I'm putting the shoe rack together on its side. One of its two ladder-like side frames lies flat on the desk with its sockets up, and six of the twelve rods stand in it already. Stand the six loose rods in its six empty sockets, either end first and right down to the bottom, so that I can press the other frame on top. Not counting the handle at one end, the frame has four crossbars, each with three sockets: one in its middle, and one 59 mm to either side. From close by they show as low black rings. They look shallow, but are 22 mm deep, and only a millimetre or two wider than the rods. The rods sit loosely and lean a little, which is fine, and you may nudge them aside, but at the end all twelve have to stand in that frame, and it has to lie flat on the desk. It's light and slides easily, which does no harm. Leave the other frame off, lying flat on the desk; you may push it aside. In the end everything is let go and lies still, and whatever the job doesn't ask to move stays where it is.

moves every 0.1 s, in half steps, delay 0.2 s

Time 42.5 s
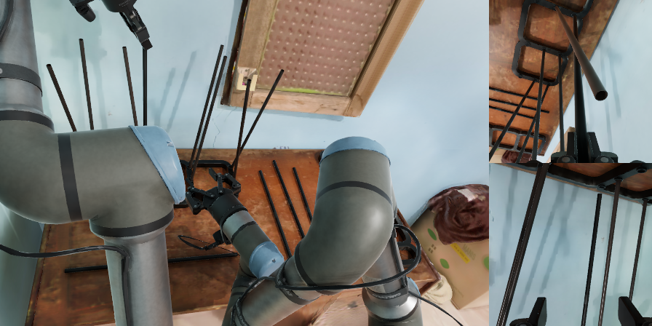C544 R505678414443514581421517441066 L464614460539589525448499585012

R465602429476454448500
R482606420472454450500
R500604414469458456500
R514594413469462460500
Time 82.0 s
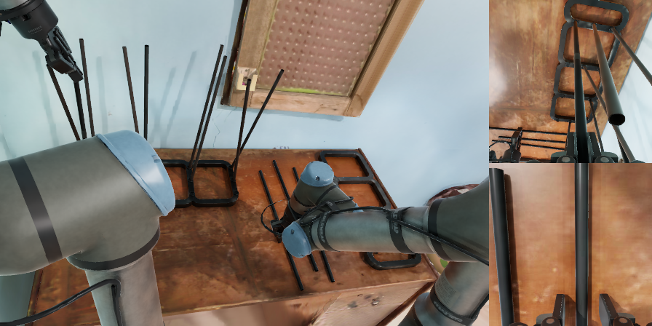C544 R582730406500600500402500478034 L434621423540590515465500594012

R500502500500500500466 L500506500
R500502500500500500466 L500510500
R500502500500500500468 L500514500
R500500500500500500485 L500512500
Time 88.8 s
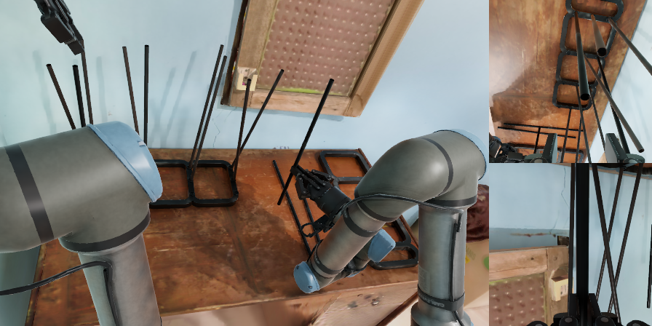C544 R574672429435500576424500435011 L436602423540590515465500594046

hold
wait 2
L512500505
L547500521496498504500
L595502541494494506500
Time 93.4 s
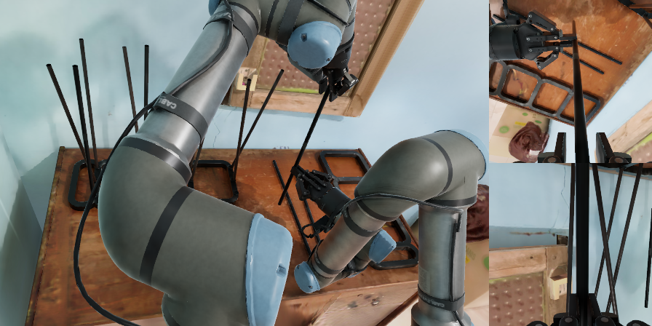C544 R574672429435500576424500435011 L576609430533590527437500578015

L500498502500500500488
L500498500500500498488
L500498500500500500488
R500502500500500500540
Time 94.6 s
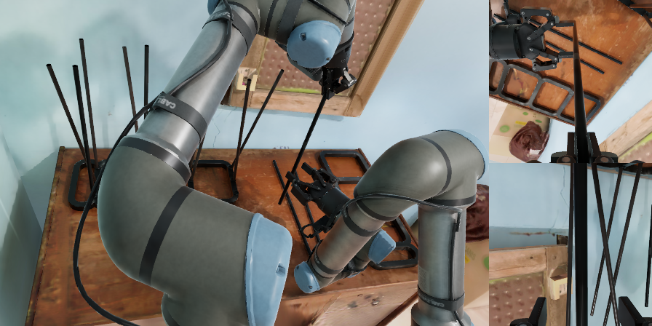C544 R574672429435500576424500435066 L576608430533590527437500578012

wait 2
L492502503
L469504512500502502490
L432508521498506504490
L395512530498508506490
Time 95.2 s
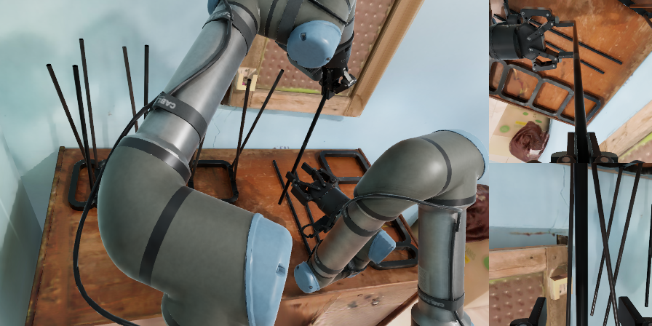C544 R574672429435500576424500435066 L574608431533591527438500578012

L363514534498510506490
L341514534498512506490
L321514531496516506490
L310514522496516504490
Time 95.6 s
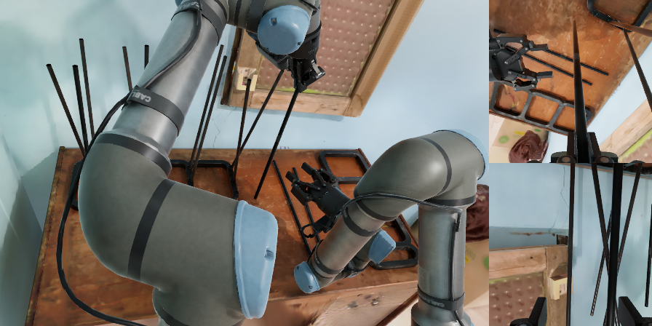C544 R574672429435500576424500435066 L552610436531592523443499582012

L302514513496518502490
L301512501498516498490
L306512492498516496490
L317510480500514496490
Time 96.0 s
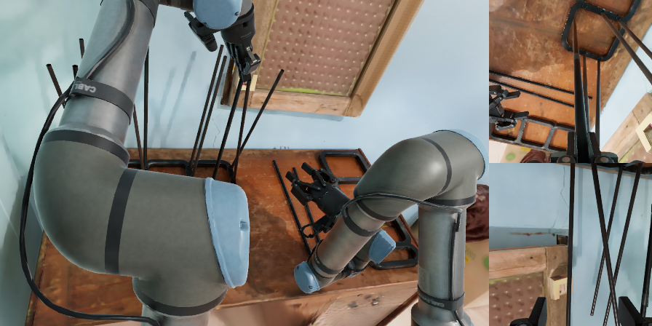C544 R574672429435500576424500435066 L517613440532593517452500588012

L331506476502514494490
L350504471502512494490
L372504468503510492490
L398502470502508494490
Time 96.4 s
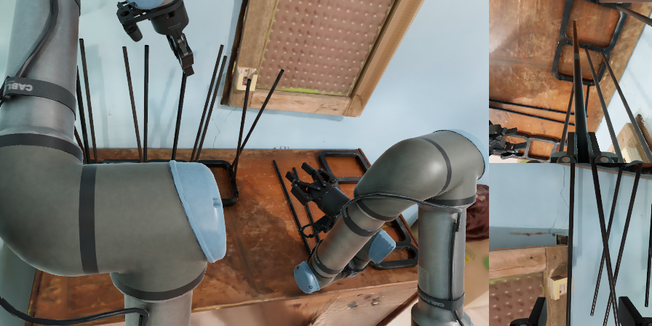C544 R574672429435500576424500435066 L485614435537592516460501592012

L424502476504506496490
L453500484
L479502492
L496502498
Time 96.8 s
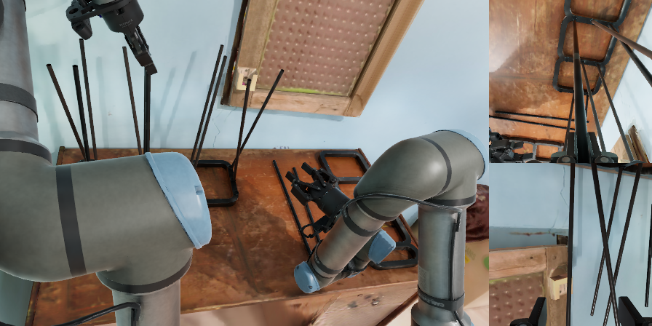C544 R574672429435500576424500435066 L470614431539591516464499593012

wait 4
R500502502
R500506506496502498500
R499514512490502495500
R501522518485504491500
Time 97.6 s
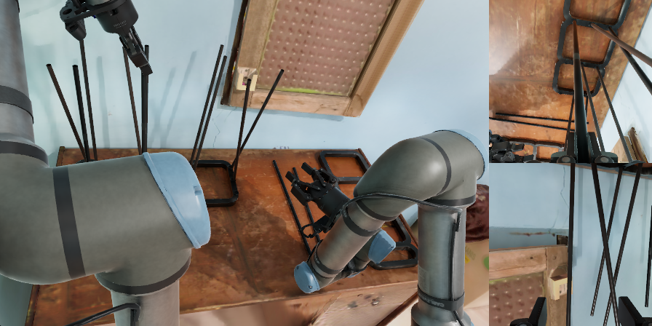C544 R574673430435501576424499435066 L469614431540590516464500593012

R500528522483504489500
R502534524479506488500
R504542524475506486500
R506548523471508484500
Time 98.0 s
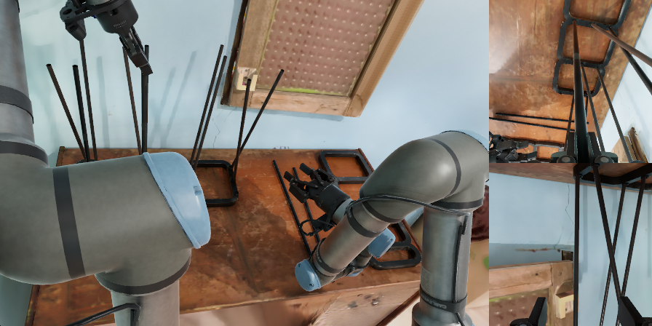C544 R574678434437513577422497437066 L469614431540590516464500593012

R511552519469508482500
R513556513467508480500
R518560507465508479500
R522564500466508477500
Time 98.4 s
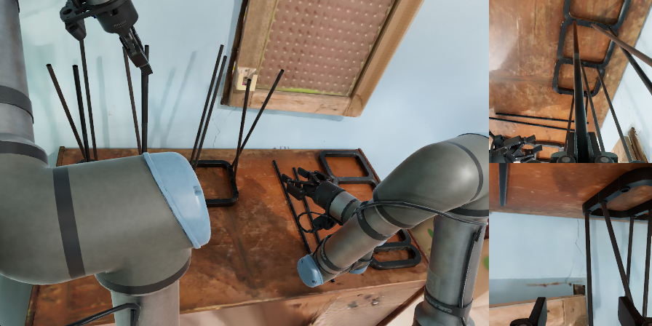C544 R576688437444535575419494442066 L469614431540590516464500593012

R527564492466508477500
R529562484466508477500
R534560478466508475500
R536556471468506476500
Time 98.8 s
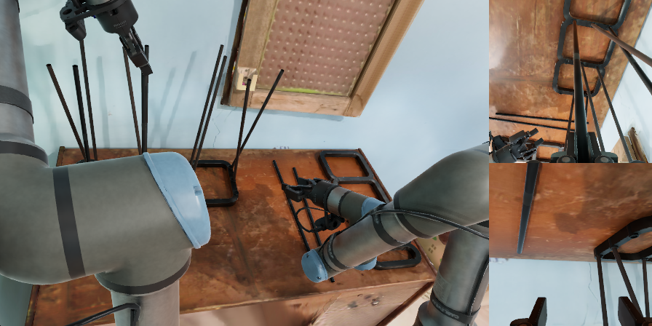C544 R581700436454558567415494448066 L469614431540590516464500593012

R539552467470506478500
R539546463471504480500
R539540463473504480500
R537534463477504480500
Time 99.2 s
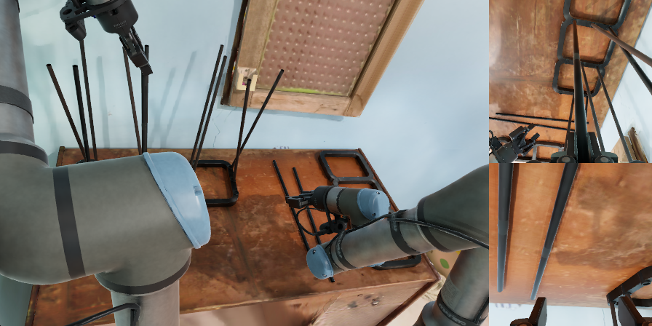C544 R587710431466576555412496452066 L469614431540590516464500593012

R533528466481504485500
R526522472485502487500
R520514477489500491500
R513508487492500493500
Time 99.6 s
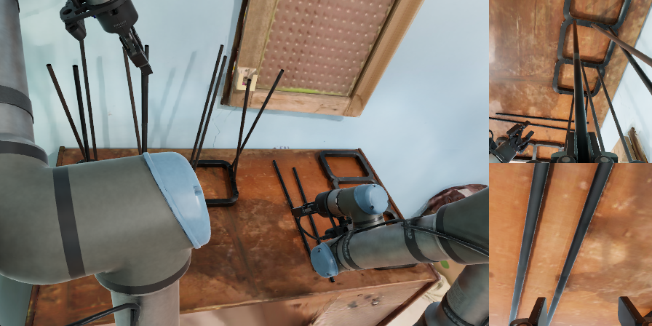C544 R594715425476586545411499454066 L469614431540590516464500593012

R505502492
hold
hold
hold
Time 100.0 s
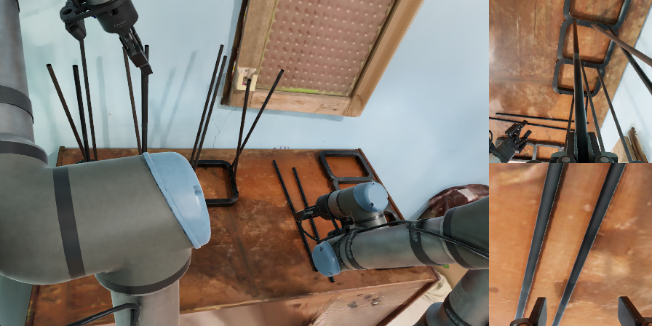C544 R595716423478588542411500455066 L469614431540590516464500593012

hold
R500506498490506495468 L498502500
R500512498480512493468 L498506498
R500508502482510495471 L500506498
R500508500482510495486 L500506498
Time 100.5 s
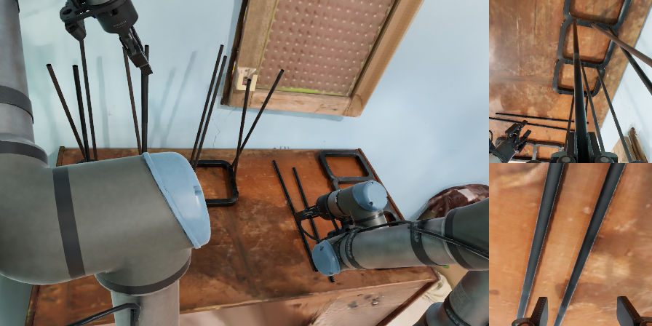C544 R595718423482591538409500458048 L469615431540590516464500593012

R500510500480510495500 L500504500
R500510500480510493500 L500504500
R500508500482508493500 L500504500
R500510498482510493500 L502506500
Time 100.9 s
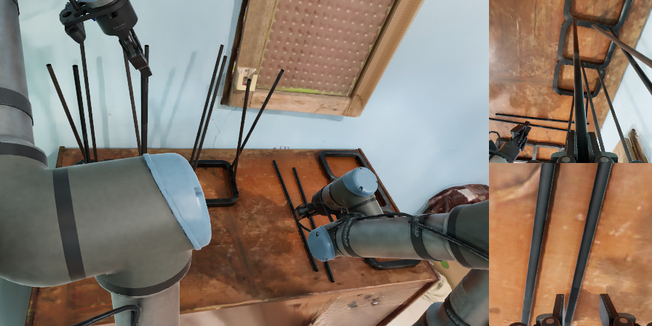C544 R595719423488595527407498463034 L469616430540590516464500593012

R500510500482510495500 L502506500
R500508500488506497500
R500506500488506497500
R500506500488508495500 L502502500
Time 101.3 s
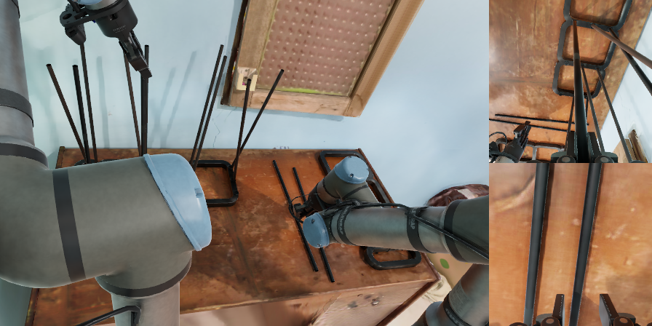C544 R596721422492598518405498468034 L469616430540590516464500593012

R500508500486508495500 L502504500
R500508498486506495500 L502504500
R500506500490504497500
R500504500492506497500
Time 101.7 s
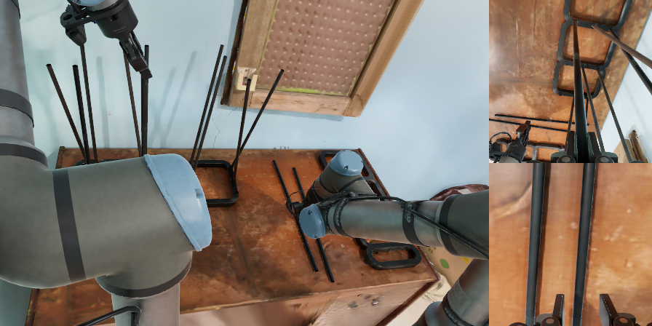C544 R595722422496599511404499472034 L469617430540590516464500593012

R502506500490506497500 L502502500
R500506500488506495500
R500506500486506495500
R500506498488506495500
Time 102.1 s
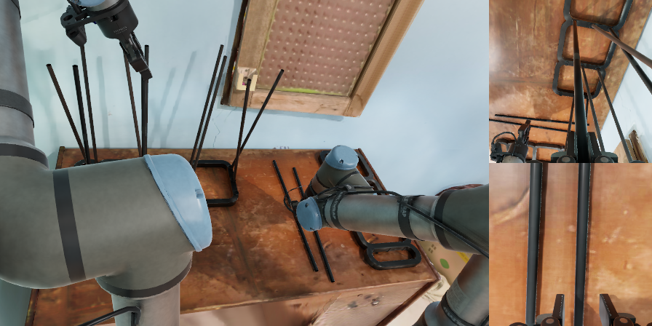C544 R596723422498600505403499476034 L470617430540590516464500593012

R500506500492504497500
R500508500
R500506500 L500502500
R500506500
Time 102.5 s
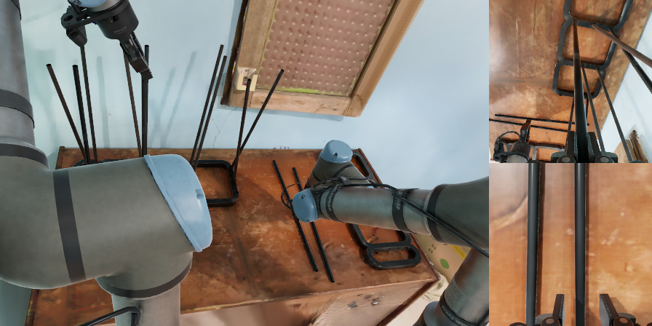C544 R596724422501600500402500478034 L470617430540590516464500593012

R500506500
R500504500
hold
hold
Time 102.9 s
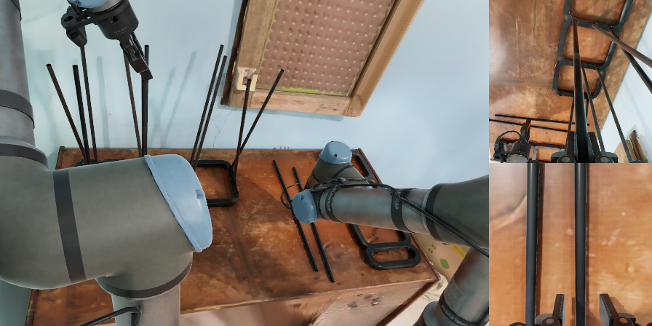C544 R596724422500600500402500478034 L470617430540590516464500593012

hold
R500504500
R500506500
R500510500 L500502500
R500512500
R500510500
R502508500 L500502500
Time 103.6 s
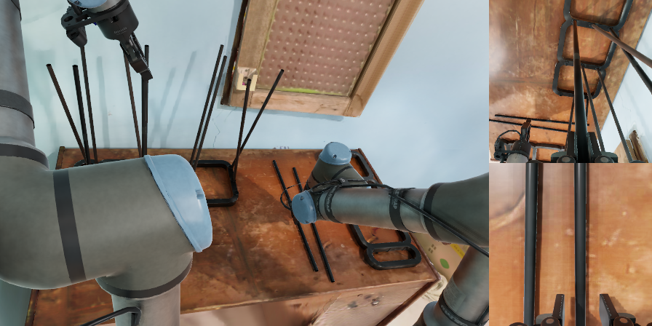C544 R596726422500600500402500478034 L470618430540590516464500593012

R502506500
R502506500 L502504500
R500506500
R500508500 L502504502
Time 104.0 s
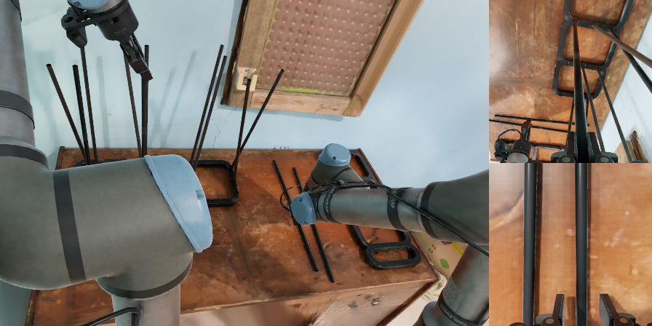C544 R596727422500600500402500479034 L470618430540590516464500593012

R500508500
R500508500
R500506500
R500506500 L500504500
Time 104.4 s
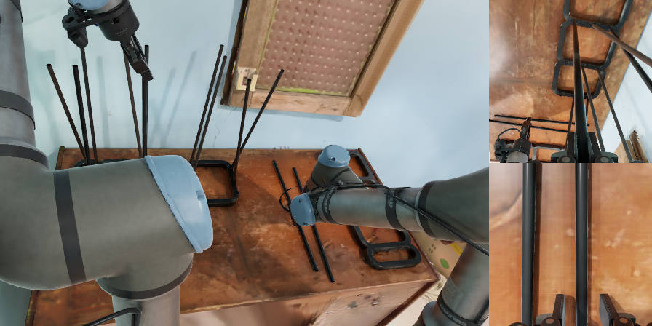C544 R596728422500600500402500479034 L470618431539590516464499593012

R500506498 L500506500
R500506498 L500504500
R500506500
R500504500 L500500500
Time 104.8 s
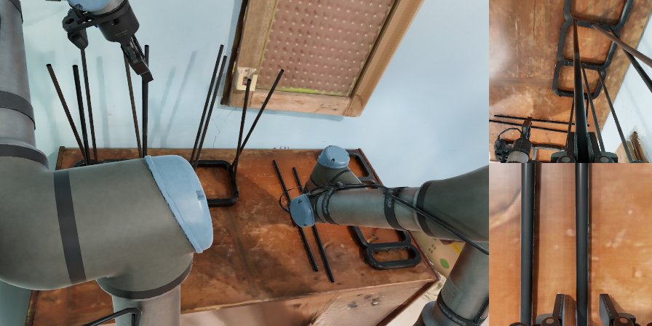C544 R596729422500600500402500479034 L470619431540590516464500593012

R500504500
R500504500 L500502500
L500504500
L500506500
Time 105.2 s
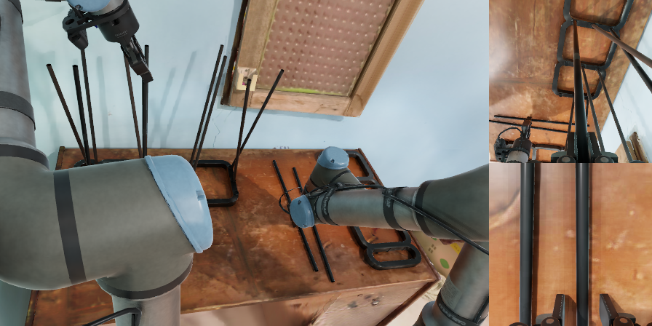C544 R596729422500600500402500479034 L470619431540590516464500593012

R500504500 L500506500
L500508500
L500510498
L498510498
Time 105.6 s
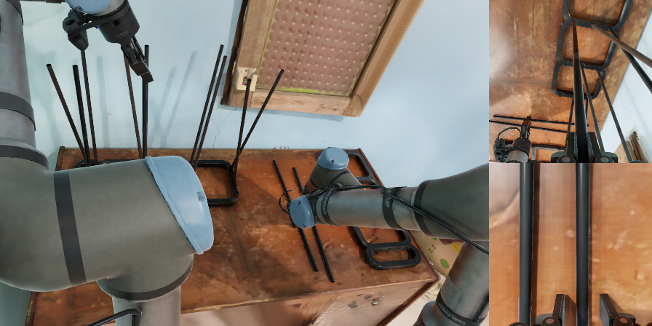C544 R596730422500600500402500479034 L470619431539590516464499593012

L498510498
L498510500
L498510500
L498510500
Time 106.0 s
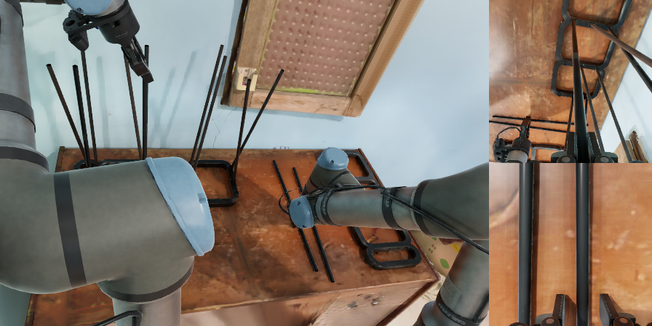C544 R596730422500600500402500478034 L470619431539590517464499593012

L498510500
L498510500
L498508500
L498508500
L498508500
L498510498
L498510498
L498510498
L498508500
L498508500
L498500500
L498490498
L496482500
L494478500
L494486500
L496494500
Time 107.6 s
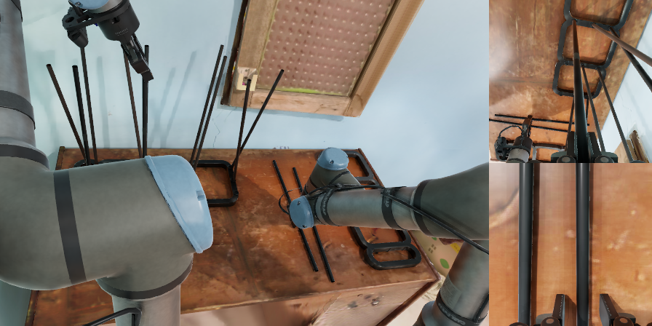C544 R596730422500600500402500478034 L470617431540590516464500593012

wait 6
L500502500
L502504502
L502504502
L502506500
L502506500
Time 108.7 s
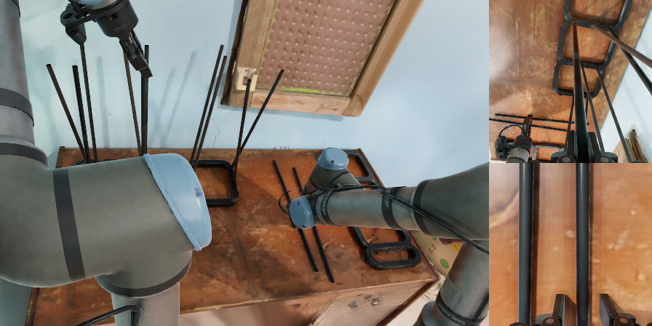C544 R596730422500600500402500478034 L469616431539590516464499593012

L502506500
L504502500
L504504500
L504504498
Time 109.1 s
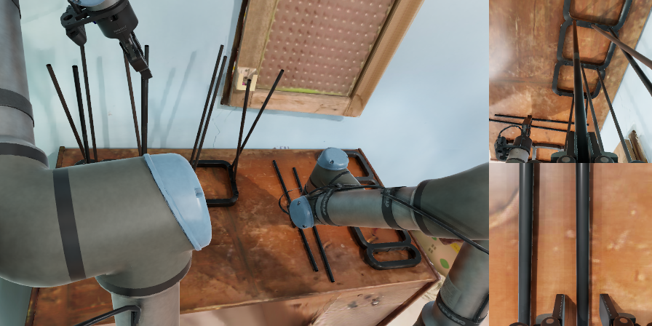C544 R596730422500600500402500478034 L469617431540590516464500593012

L502504498
L504504498
L504504500
L504502500
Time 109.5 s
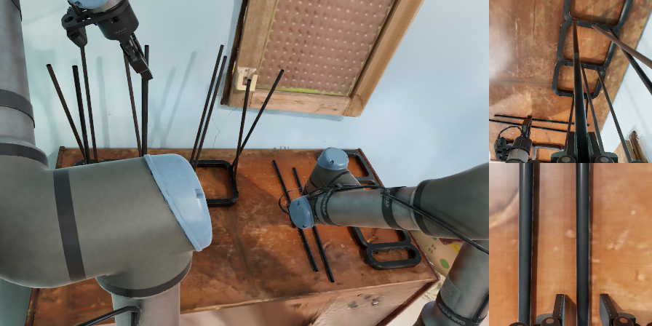C544 R596730422500600500402500478034 L470618431540590516464500593012

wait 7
L502502500
hold
L500502500
L500502500
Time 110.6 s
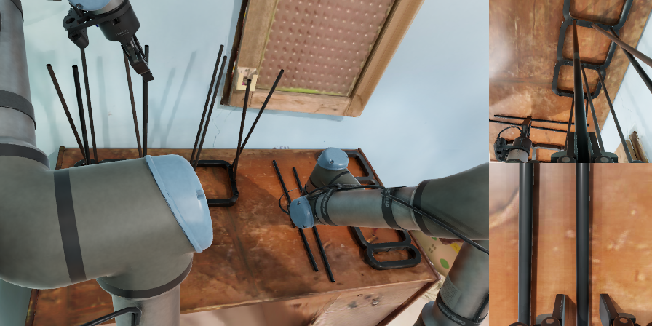C544 R596730422500600500402500478034 L470619431540590516464500593012

hold
L500504500
hold
L500504500
hold
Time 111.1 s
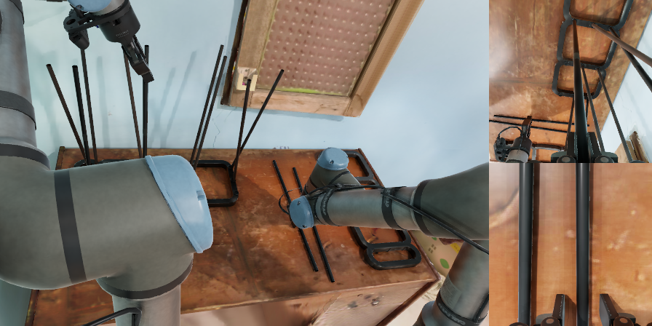C544 R596730422500600500402500478034 L470619431540590516464500593012

L500504500
L500504500
L498506500
L498508500
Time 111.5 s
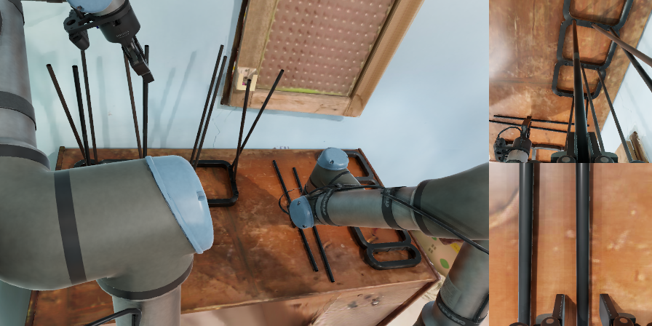C544 R596730422500600500402500478034 L470619431540590516464499593012

L498510500
L500508500
L500506500
L500506500
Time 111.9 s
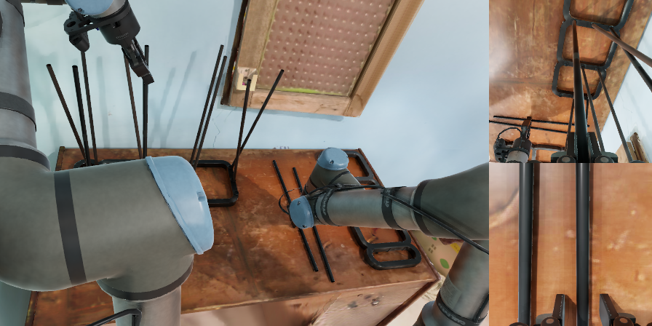C544 R596730422500600500402500478034 L470621431540590516464500593012

L498504500
hold
hold
hold
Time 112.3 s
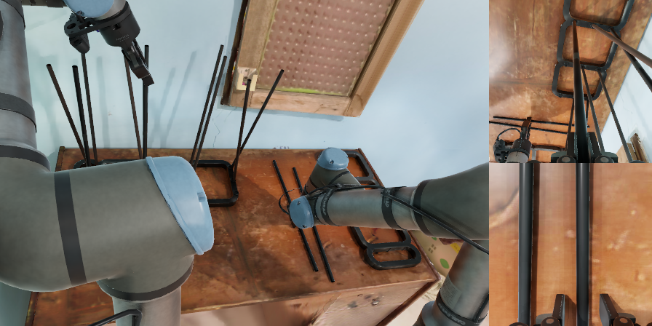C544 R596730422500600500402500478034 L470621431540590516464500593012

hold
R500500500500500500466 L500506500
R500500500500500500466 L500512500
R500500500500500500468 L500516500
R500500500500500500484 L500514500
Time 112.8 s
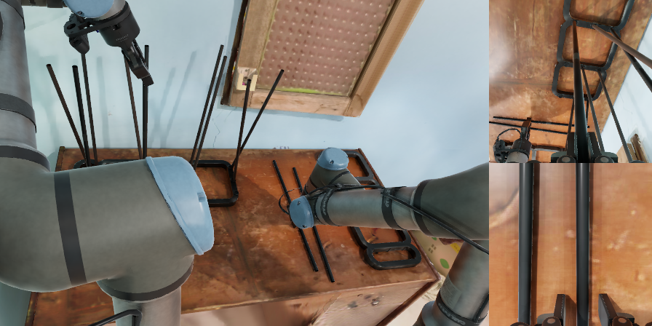C544 R596730422500600500402500478017 L470622431540590516464500593012

R500500500500500500490 L500512500
R500500500500500500490 L500510500
R500496500500500500490 L500508500
R500490500 L500506500
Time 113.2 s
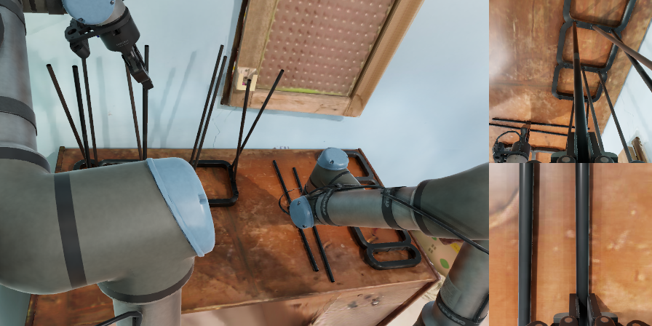C544 R596730422500600500402500478011 L470624431540590516464500593012

R500480500 L500504500
R498472502
R498468500 L500504502500502498534
R500466498 L500504502500502498534
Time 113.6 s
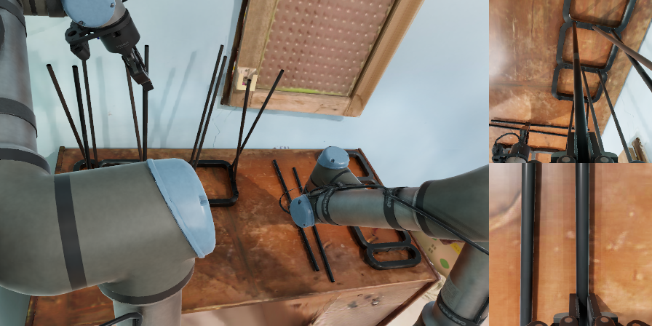C544 R596728422500600499402500478011 L470625431539590516464499593012

R500464498508496505490 L500502500500500498534
R498464498514492507490 L500498500500500500524
R498466496519488509490 L500490500500500500512
R498466496519486509490 L500480500
